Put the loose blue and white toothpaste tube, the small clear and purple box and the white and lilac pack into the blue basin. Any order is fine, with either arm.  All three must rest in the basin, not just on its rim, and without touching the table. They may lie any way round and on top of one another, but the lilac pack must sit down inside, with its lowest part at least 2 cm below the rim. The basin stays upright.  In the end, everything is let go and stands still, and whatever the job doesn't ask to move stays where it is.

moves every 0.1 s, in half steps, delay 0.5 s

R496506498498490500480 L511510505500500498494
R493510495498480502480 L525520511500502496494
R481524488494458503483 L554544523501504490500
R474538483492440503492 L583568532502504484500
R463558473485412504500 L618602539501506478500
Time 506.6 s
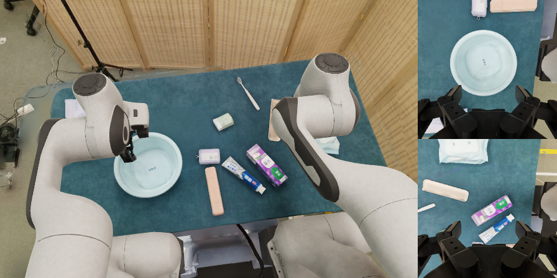C567 R568710343501600497513497401085e579623227 L442709331501600497513497401085e455623215

R458574467483392506500 L640626541499508476500
R454582464481376506500 L650636539499508474500
R454586462481370506500 L651640535499508474500
R456584462481372506500 L643642532499508476500
R460582463483374506500 L633644532499508476500
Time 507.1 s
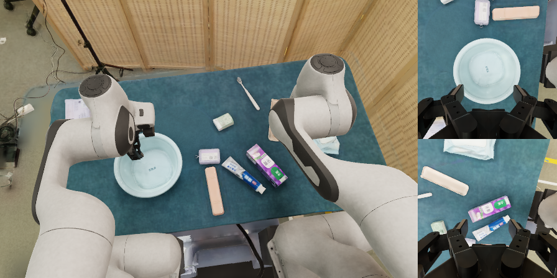C567 R565712342501600496533496406065e581623229 L449713334506600500511499401079e453622218

R460582461483372506500 L609646529498508482500
R461582459483370506500 L587650527498508486500
R463580457483372506500 L556638523497506494500
R463578455483374506500 L534622522
R467584458483380506500 L518594520
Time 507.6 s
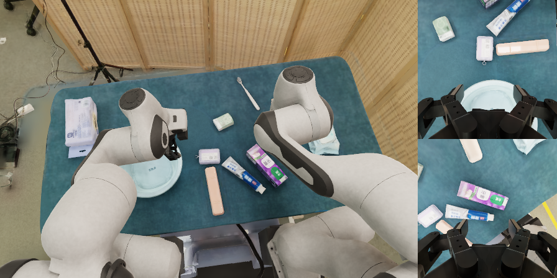C567 R555724335504599486589490455064e587620237 L477734341523597502507500400079e450617237

R467588458483386504500 L512570518
R474600465486408502500 L510544515
R480610469490426503500 L509526511
R489610478492454501500 L507514509
R498604484494472499500 L507510505
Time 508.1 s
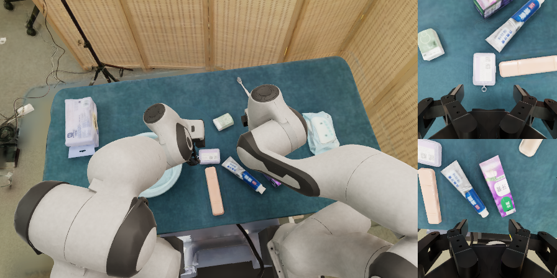C567 R545739328514597482591494541064e587617249 L490759343530595500504499400079e456616263

R503584490496486498500 L505510505
R505564495496492498500 L506510503
R506540497498494498500 L504510502
R506522499 L504510500
R506510499 L502506500
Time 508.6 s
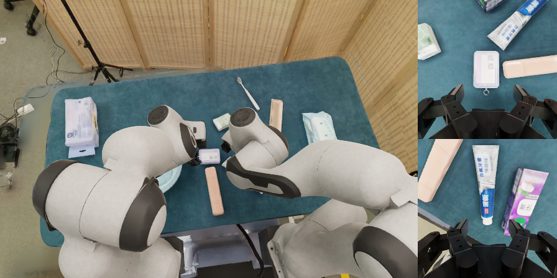C567 R539754323518597484567499574064e582616260 L491763345530595500504499400079e458618270

R506506501
R506504501
R506504501
R506504499
R506504499
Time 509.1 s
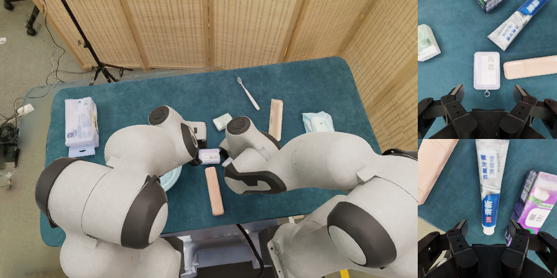C567 R538763321520597483565500576064e574615268 L491764345530595500503499400079e459618272

R504504497
R502504496
R502502496
hold
hold
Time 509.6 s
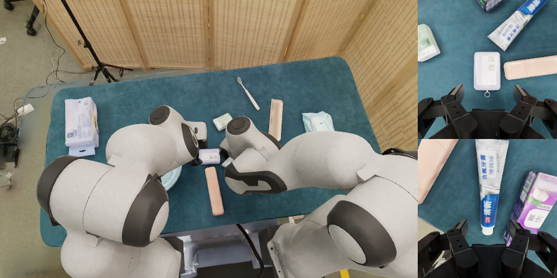C567 R539763322520597484563500577064e574615268 L491765345530595500503499400079e459619272

hold
hold
R500510502 L498508500
R498520504500502500500 L498520502
R497548506500506500500 L498548504
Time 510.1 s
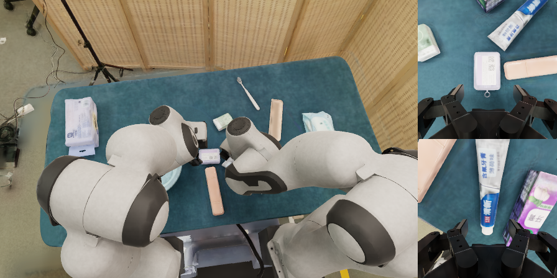C567 R539764322521596484563500578064e574615269 L491765345530595500503499400079e459619273

R497572508498508500500 L500576504
R499584506498510498500 L500590504
R500588504496510498500 L503594506
R498570504496510498500 L503576510
R493550505496510498500 L502558514
R491528509498508498500 L502536514
R487514510498508500500 L500520514
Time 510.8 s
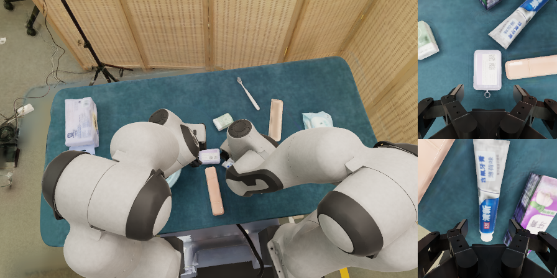C567 R539769322519597485563500577064e570616273 L491769345531595501504500400079e460620276

R487506510498508500500 L501510512
R487502508498508500500 L501506508
R487502506498506500500 L501506506
R487502504498506500500 L499508506
R490502503 L500508504
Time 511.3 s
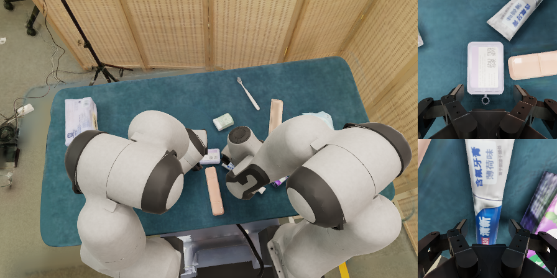C567 R540780322520597484564500577064e561619283 L491779345530595500503499400079e464625287

R492502499 L500506504
R496502498 L500504502
hold
hold
hold
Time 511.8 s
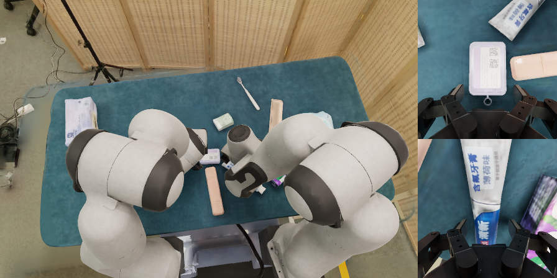C567 R540780323519597484566500575064e560620284 L491780346530595500503499400079e464625288

hold
hold
hold
hold
hold
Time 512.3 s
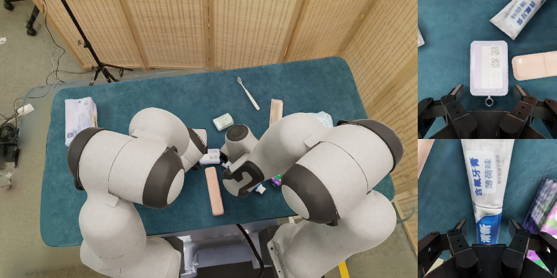C567 R539781323520596483566500575064e559620285 L491781346530595500503499400079e464626289

hold
R500498500500500500460 L500500500500498500460
R500498500500500500460 L502500500500498500460
R500498500500500500460 L502500498500498500460
R500498500502500500460 L504500499500500498460
R500498500502500500460 L504502499500500500460
R500500500502500500467 L504502499500500500460
R502488500500500500470 L504486500500500500460
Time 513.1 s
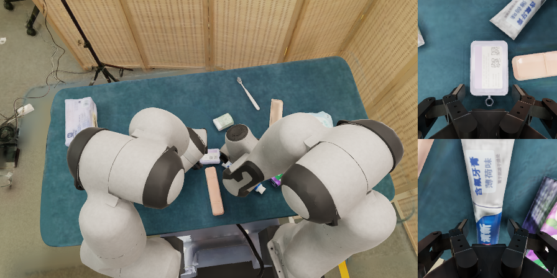C567 R539781323520596482566500575056e559620285 L491781346530595500503499400071e464626289

R502476500500500500470 L502472500500500500460
R500442500500500500470 L502430500
R500410502 L502388498
R498368504 L495344491
R498338504506500503490 L488312480498494498490
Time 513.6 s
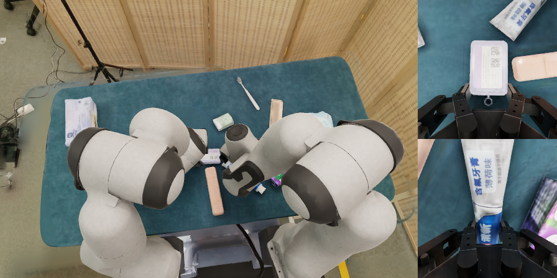C567 R539780323520596482566500575030e559620284 L492781346530595500503499400056e464626288

R500336502508498503490 L454326464498492498490
R504344502508498503490 L423350450498490498490
R508382499508498503490 L373408432496486500490
R510416499506498501490 L336454422494484499490
R510456501 L310490406494482501490
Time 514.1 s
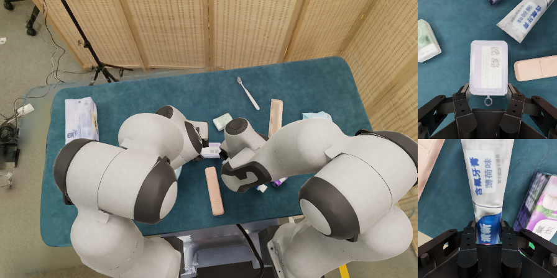C567 R539770323521596479567501574030e567617276 L492768350530595501502500400056e461621279

R508480503 L299508397494482499490
R507496505 L319524397496486500490
R507500505 L343536402498490498490
R507500505 L387566418498494498490
R505500505 L419594436
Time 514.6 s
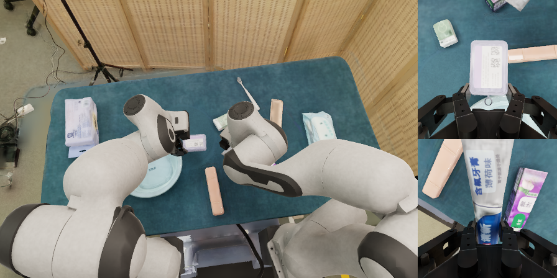C567 R538746322518596481567502574030e585616257 L474748346530595504508501400056e451615253

R505500505 L451618458
R504500502 L471636472
L486626482494502501490
L489612489491504505490
L488580499491504505490
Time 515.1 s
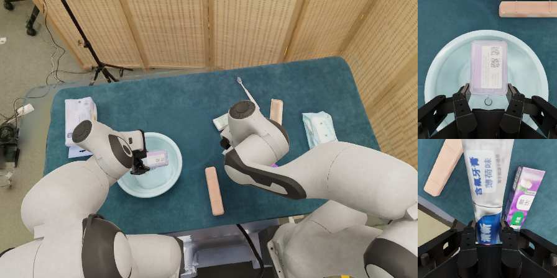C567 R538745322519596482567501574030e586616255 L441754332530595506518501402056e446616247

L489554507494504503490
L493530509
L497514510
L503506506
L506502503
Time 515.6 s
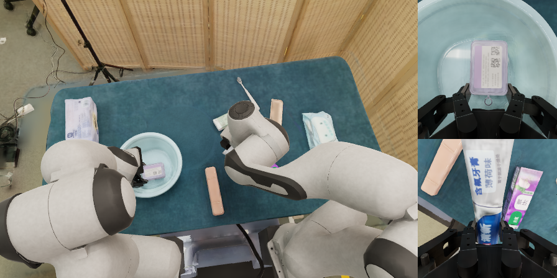C567 R539745323520596482566500575030e586616255 L437773326531595507519501402056e445617267

L506502501
L506502501
L506502501
L504502500
hold
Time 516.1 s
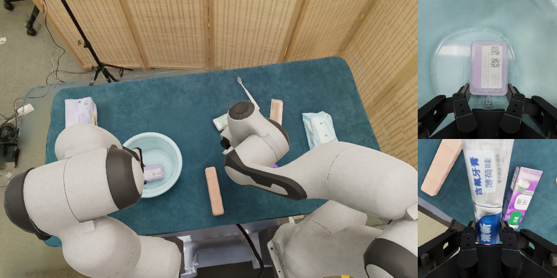C567 R539745323520596483566500575030e586616255 L435778327530595505518500402056e447620277

hold
hold
hold
hold
hold
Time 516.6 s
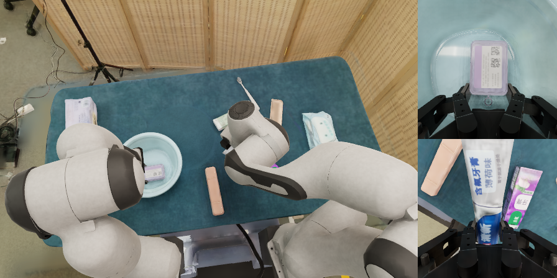C567 R539745323520596483566500575030e586616255 L436778327530595505518499402056e447620277

hold
hold
hold
hold
R484500502500504500490 L500500500500500500514
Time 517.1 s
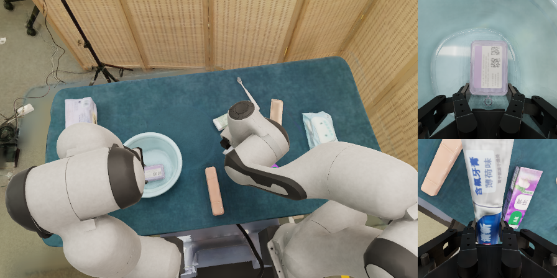C567 R539745323520596483566500575030e586616255 L436778327530595505518499402056e447620278

R468500502498506500490 L500500500500500500513
R429500507494512497490 L500498500500500500513
R390500511490518497490 L500498500500500500507
R337502512485528494490 L498484500
R299506514479536489490 L496468501
R279512509475540487490 L491426505
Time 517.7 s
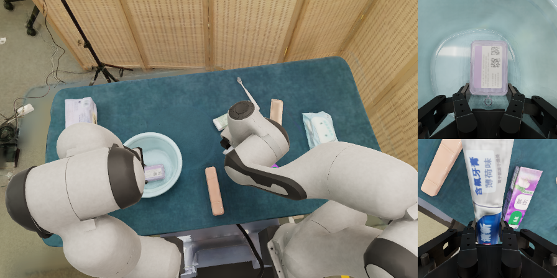C567 R539745323520596483567500574030e586616255 L436778327530595505518499402059e447620278

R272518506471542486490 L489386509
R266524506469544486490 L470350516506494497500
R262524505469546486490 L451328520511492495500
R263524507471546488490 L413350534513490494500
R263522509471546488490 L381382548513492492500
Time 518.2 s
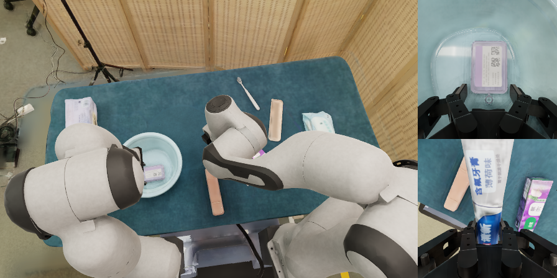C567 R519742323518596477577500564030e576616264 L435777328530595503516498401069e446619275

R273534509473542491490 L347432566513494492500
R281546510473540491490 L323472579511498493500
R316574508477532493490 L307500591509500493500
R346596505478524495490 L299518598505502493500
R389618503482516498490 L294526604505504493500
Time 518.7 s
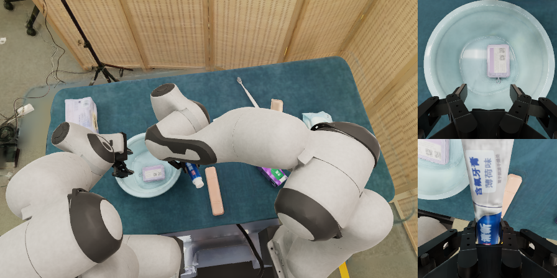C567 R481742323517590461591501541030e550622282 L425754333533594506516501401069e441616254

R419628500486510500490 L291530607505506493500
R442610499488506501490 L293534608505506493500
R452592498492506503490 L296536606505506491500
R456564499493506505490 L312552600505506491500
R460544497495506507490 L327568596505506491500
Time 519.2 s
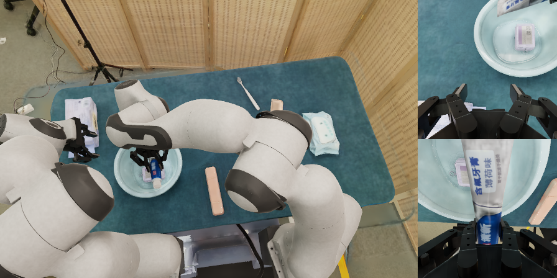C567 R451750324512586450598499522030e531637296 L394744347539590519521511403069e436619266

R464528496495506507490 L364584578503504492500
R466520494495504507490 L395590564501504494500
R468518494495504507490 L430576546
R469518492495504507490 L453554535
R471520492493504505490 L471528525
